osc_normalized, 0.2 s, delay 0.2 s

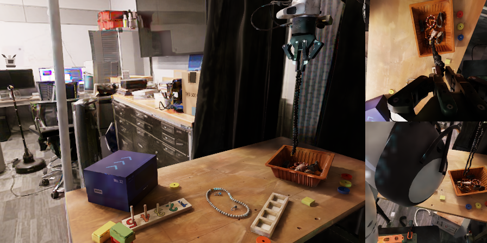R 471 -427 426, 0 0 -100, -100 1 0, 10. Camera 128 478 466, 70 -67 -25, -69 -72 -3

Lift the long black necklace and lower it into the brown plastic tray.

[0.000, -0.003, 0.004, 0.000, 0.000, 0.000, 0.99]
